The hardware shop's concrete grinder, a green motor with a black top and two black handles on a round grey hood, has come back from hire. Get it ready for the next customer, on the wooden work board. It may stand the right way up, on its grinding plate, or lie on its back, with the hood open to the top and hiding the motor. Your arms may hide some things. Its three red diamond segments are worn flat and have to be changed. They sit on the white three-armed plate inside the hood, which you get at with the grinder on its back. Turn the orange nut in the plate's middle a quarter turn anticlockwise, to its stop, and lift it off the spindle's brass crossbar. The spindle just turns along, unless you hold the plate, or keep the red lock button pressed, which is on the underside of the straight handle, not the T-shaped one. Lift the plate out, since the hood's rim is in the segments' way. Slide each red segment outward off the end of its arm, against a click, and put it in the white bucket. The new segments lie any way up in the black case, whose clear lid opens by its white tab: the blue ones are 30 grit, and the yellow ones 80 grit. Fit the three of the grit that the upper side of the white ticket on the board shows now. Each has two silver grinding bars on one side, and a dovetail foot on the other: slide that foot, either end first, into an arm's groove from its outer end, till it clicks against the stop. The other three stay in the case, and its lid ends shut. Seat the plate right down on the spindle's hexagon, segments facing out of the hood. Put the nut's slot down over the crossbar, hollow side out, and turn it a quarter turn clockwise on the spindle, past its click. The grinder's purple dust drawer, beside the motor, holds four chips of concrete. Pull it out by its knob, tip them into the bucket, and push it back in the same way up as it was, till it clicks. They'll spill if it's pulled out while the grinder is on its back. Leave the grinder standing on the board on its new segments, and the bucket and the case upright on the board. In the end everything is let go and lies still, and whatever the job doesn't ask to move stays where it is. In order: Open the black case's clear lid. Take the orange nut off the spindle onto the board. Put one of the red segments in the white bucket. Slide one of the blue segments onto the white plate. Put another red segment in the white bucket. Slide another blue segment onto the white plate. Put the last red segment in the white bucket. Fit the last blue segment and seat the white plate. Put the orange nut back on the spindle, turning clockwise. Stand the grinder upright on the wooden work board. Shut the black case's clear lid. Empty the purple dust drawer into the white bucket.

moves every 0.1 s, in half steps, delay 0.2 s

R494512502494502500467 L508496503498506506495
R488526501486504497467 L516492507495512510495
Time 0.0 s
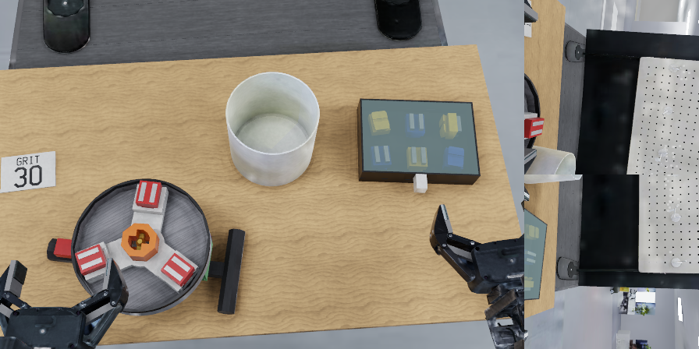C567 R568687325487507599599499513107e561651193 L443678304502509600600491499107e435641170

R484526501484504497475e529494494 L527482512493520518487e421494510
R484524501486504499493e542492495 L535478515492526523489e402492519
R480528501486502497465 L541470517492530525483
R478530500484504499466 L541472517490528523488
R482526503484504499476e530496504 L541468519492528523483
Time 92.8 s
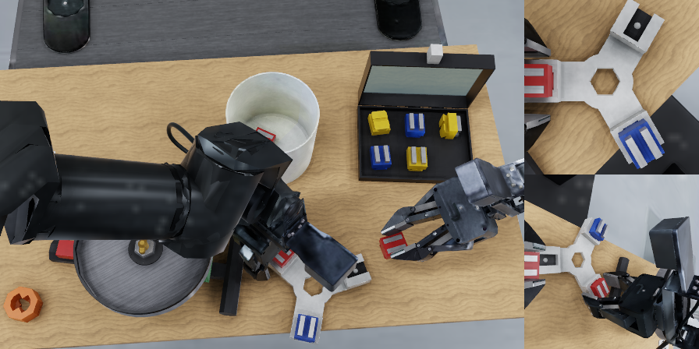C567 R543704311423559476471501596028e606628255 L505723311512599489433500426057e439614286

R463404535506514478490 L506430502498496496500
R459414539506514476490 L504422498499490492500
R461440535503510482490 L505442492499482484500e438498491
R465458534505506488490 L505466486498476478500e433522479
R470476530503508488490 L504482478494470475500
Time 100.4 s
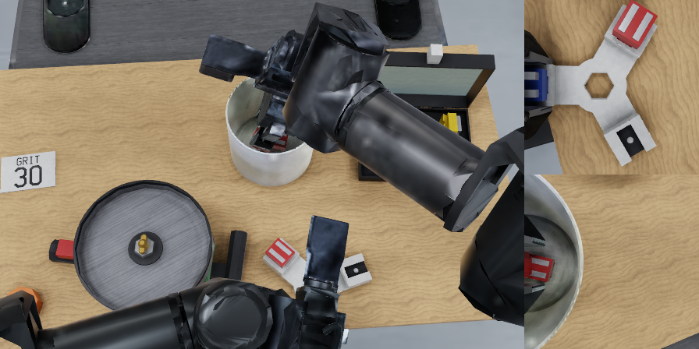C567 R499711357470595506520500598038e553626286 L515722286504598517598499480040e435647255

R498502498 L498502500500500500461
hold
R504482496
R510462495
R514442497e553482510
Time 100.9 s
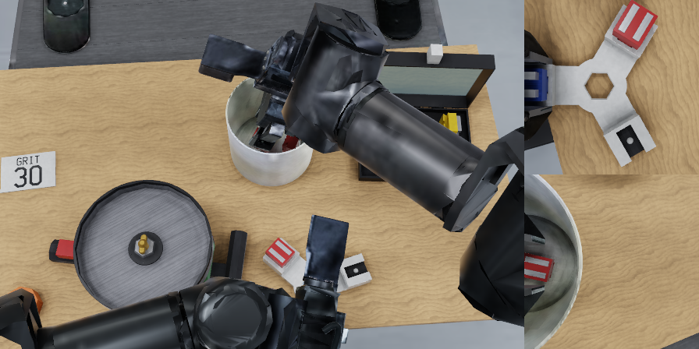C567 R499711356470595506520500598040e554626287 L515722286504599517598500479040e435647256

R514430499e555476512
R518424501
R512426497502500502500 Le497492514
R512424499504504504500 Le497490516
R508442501504504504500
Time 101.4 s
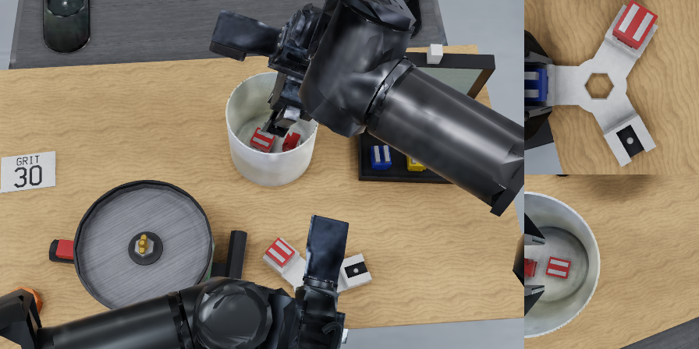C567 R504696355471595506521500598040e565623288 L515722286504599517598499480040e435647256

R520472499508514507500
R536492497511526511500
R549504492511530513500
R549508490511532513500
R547512489511532513500 Le497490514
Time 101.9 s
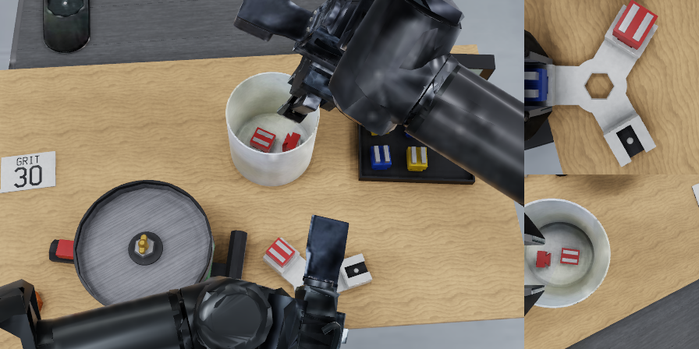C567 R511687356468593518534494594040e574624284 L515722286504598517598499479040e434646258

R545514489511532513500 Le497490516
R547516491511532513500
R545518493511532515500
R546524495511534513500
R542526497511534513500
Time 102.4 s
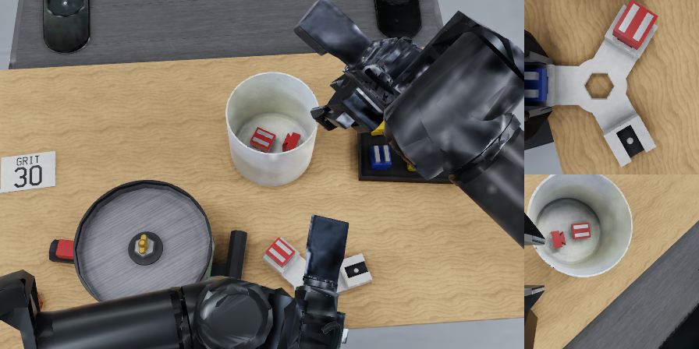C567 R524689356467586539561488578040e581637270 L515722286504598517598499479040e434644260

R542526499511532515500
R544526499511532513500
R546528499511534513500 Le499490514
R542528499513534513500 Le499490514
R548528500513534513500
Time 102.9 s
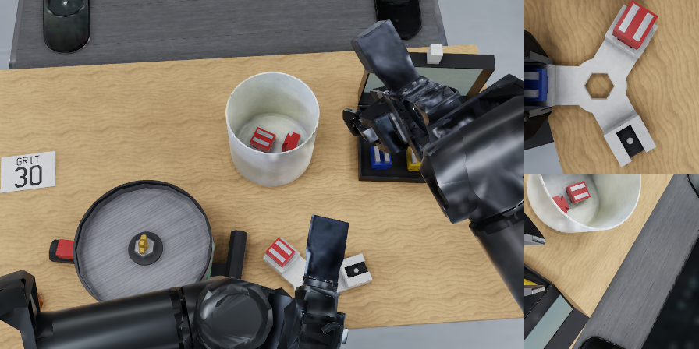C567 R536694357473577558582487555040e579648254 L515722286504599517598499480040e434644260

R546528499511534513500
R550530500511534513500
R548532500511534513500
R531524494504520506500e500504478
R524522496504518506500e507502484
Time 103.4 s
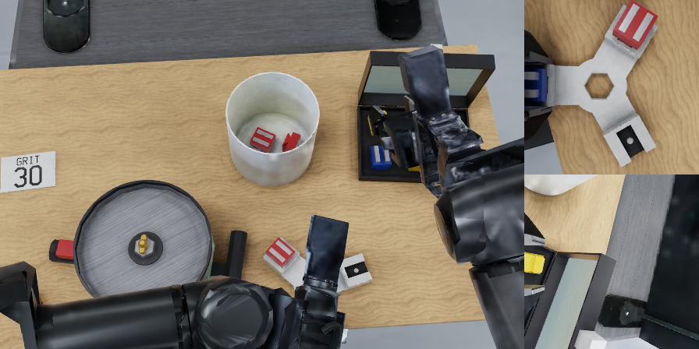C567 R547700359485566574596491527040e572654240 L515722286504598517598499479040e434643262

R534516503508520505500 Le499492512
R530524496506520506500 Le499490512
R516516497504512506500
R512512497504510504500e513498493
R514510499504512504500e518496495
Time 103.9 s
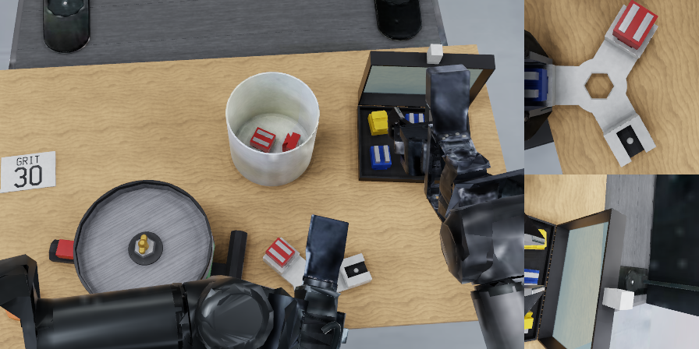C567 R554704360495561579599495510040e570656236 L515722286504598517598499479040e433642263

R518514497502510502500
R512512497502508504500
R512512497502510504500
R514512499504510504500e512498497
R512510499502508504500e520496499
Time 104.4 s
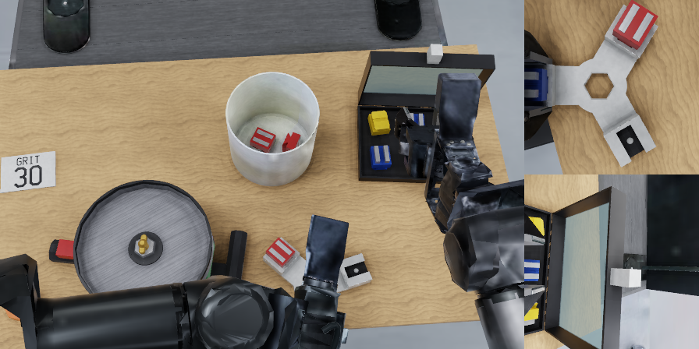C567 R558705360500558581600498501040e571655234 L515722286504598517598499479040e433642263

R510510497 Le499492510
R500504498 Le499492510
hold
hold
hold
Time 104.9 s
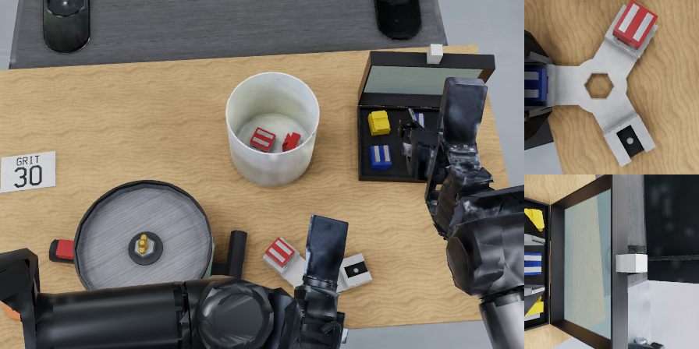C567 R560706360503558582600500497040e572655235 L515722286504599517598499479040e433641264

R499528512
R500556526502498500500
R499548520
R499530512
R497520514e512492525
R497516510e516492521
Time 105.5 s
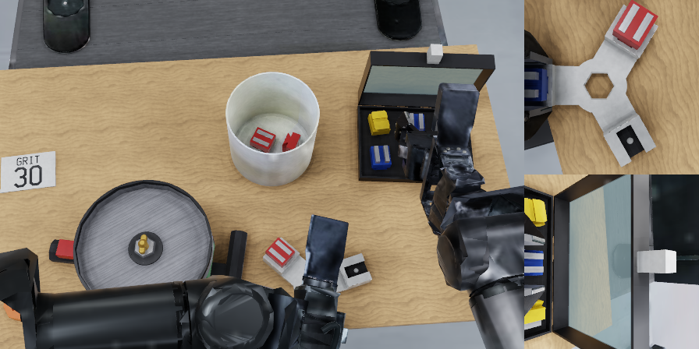C567 R560714363502557582600500498040e571655238 L515722286504598517598499479040e433641264

R502510506
R500502504
hold
R498500502500500500460
R498500502500500500460
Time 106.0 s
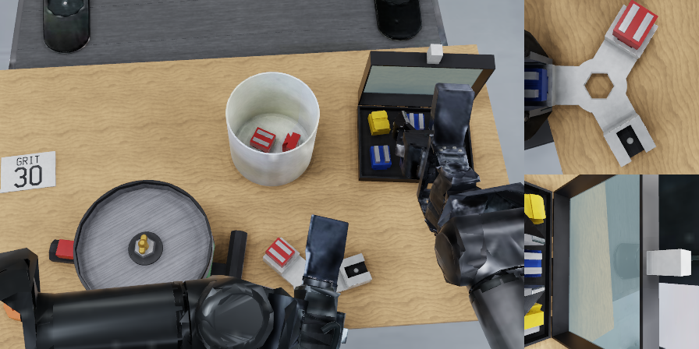C567 R560717365502557582600500498040e573654241 L515722286504598517598499479040e433641264

R498500500500500500473
R498500500500500500474
R498500500500500500474
R498478494
R499456488
R497444480500490500490
R496448470500482500490e558486468
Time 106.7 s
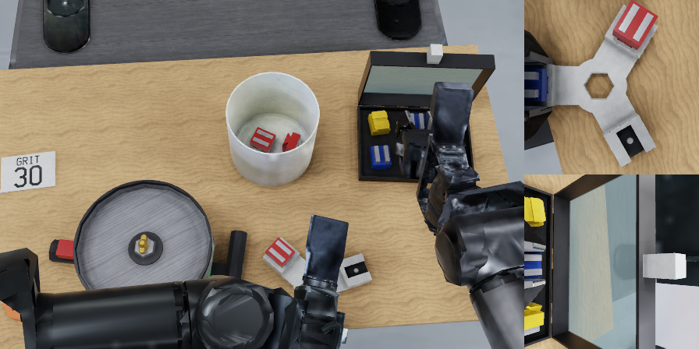C567 R559715364502557582600500498028e574653240 L515722286504598517598499479040e433641264

R497470464502472500490e566480471
R491492461502462498490
R491504459500460498490
R493502461500462498490
R493502461500462498490
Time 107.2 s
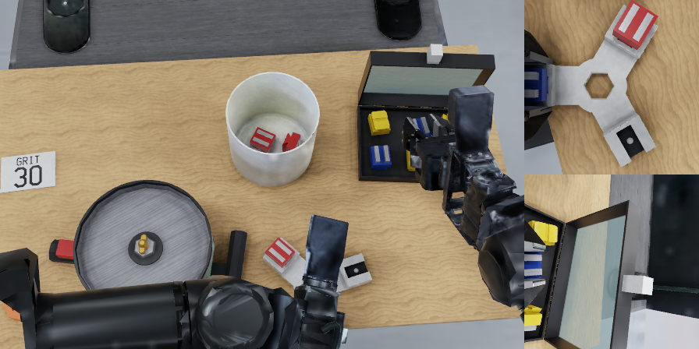C567 R557707356483557580598500521028e587650234 L515722286504598517598499479040e433641264

R491502461500462498490
R493504461500462498490
R493506459498462500490
R497508460498462498490
R497506462500462498490
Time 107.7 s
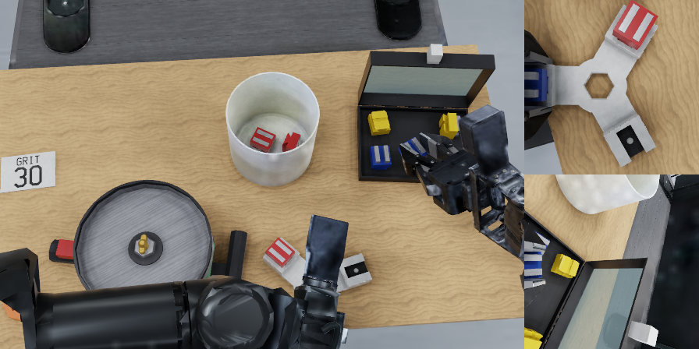C567 R554707347456556570584500554028e599643232 L515722286504598517598499479040e433641264

R495506462500462498490
R495504464500462498490
R495504466500462498490
R497504466500462498490
R497502466500462498490
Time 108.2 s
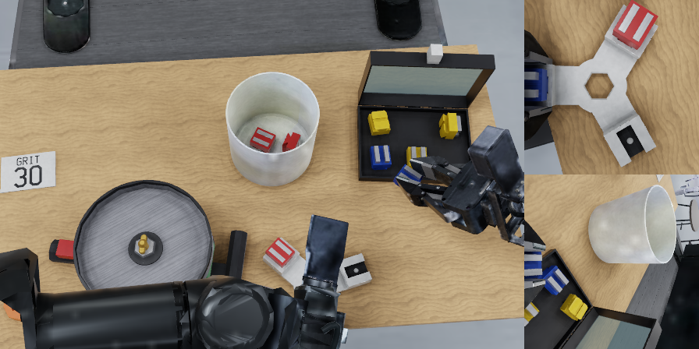C567 R551708336434557550560500580028e605638234 L515722286504598517598499479040e433641264

R497502466500464500490
R496502468500464500490
R497504466500462498490
R496502468500462498490
R494502467500462498490
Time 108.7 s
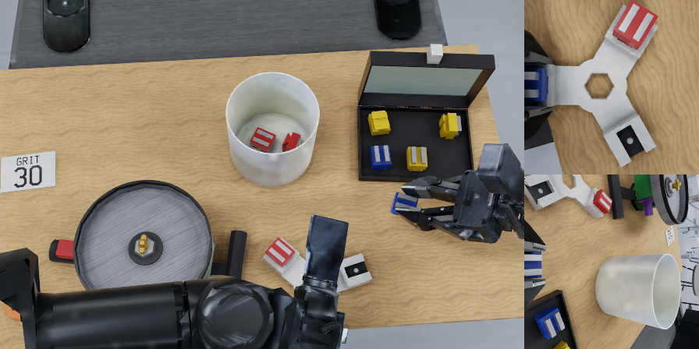C567 R549708326421557523529500596028e606636239 L515722286504598517598499479040e433641264

R492502469500462500490
R492502469500462500490
R492502469500464500490
R492502467502464500490
R490508469502466500490
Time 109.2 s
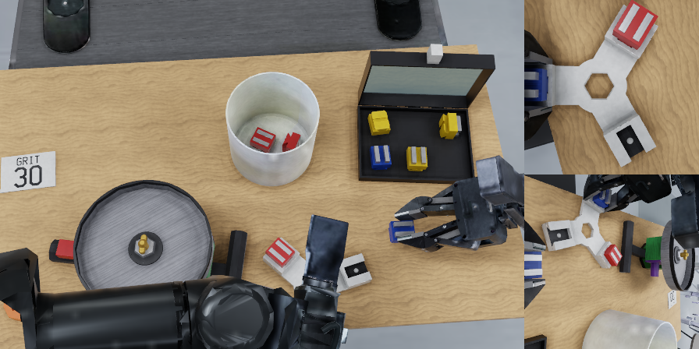C567 R548709316418557494493500600028e603636246 L515722286504598517598499479040e433641264

R490512473500470500490
R493508485500482500490
R492512497
R490516497
R488516497
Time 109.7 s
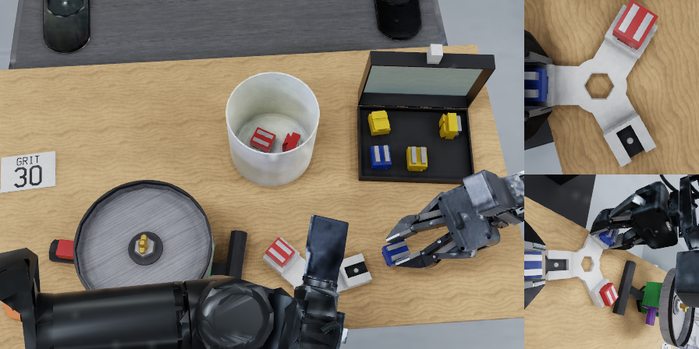C567 R546711309422557475470500595028e597638252 L515722286504598517598499479040e433641264

R490514497
R492512499
R490508497
R486504497
R486502495
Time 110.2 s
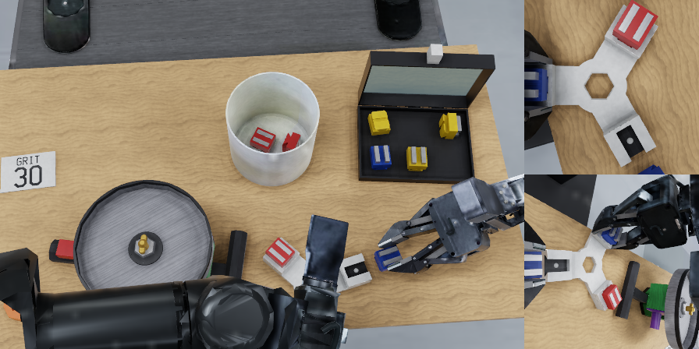C567 R543714309422557475469500595028e595640253 L515722286504598517598499479040e433641264

R490500495
R496500498
hold
hold
R496498498500500496490
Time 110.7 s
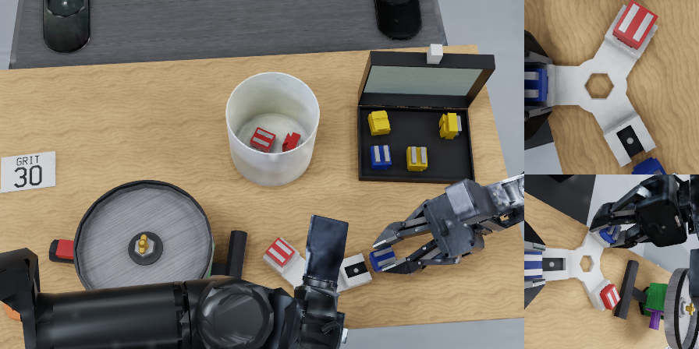C567 R542714308422557475470500595028e595640252 L515722286504598517598499479040e433641264

R494498498501502492490
R492498495
R490502493
R490502493
R490502493
R492502495
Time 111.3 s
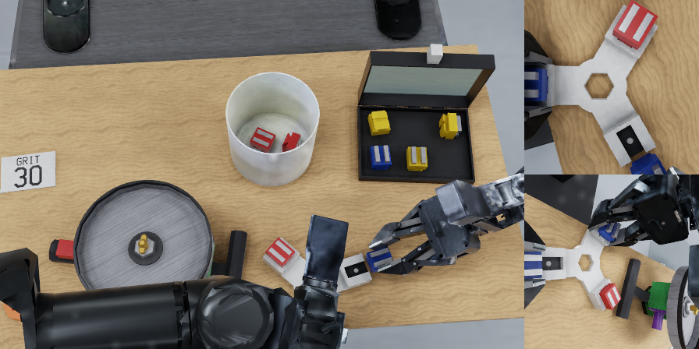C567 R540714308424560476471500596028e597639251 L515722286504598517598499479040e433641264

R494502496
R492502497
R492502495
R490502495
R488502495
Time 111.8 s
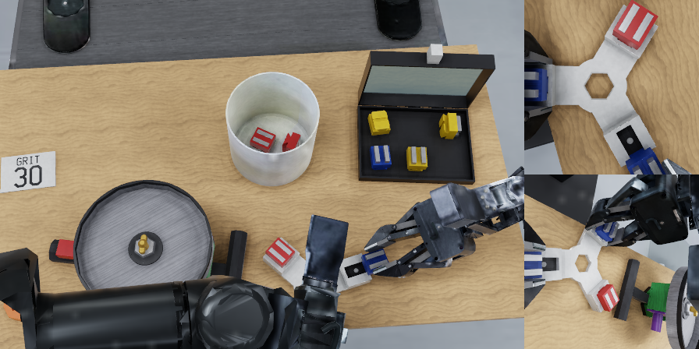C567 R539715307424560476471500596028e597640250 L515722286504598517598499479040e433641264

R492502495
R494502496
R496502498
R496502498
R496502498
R496500498
R498500498
R498500498
hold
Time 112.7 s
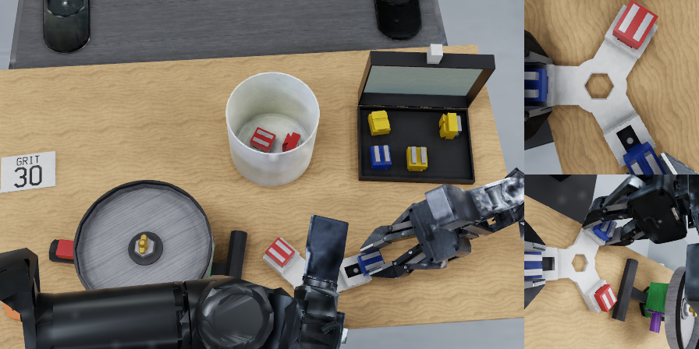C567 R537715307424560476471500596028e597640250 L515722286504598517598499479040e433641264

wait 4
R494502498498498502490
R486502497498494504490
R484500497500500502490
R484500497500506500490
R484500493500502500490
R482500493500496502490
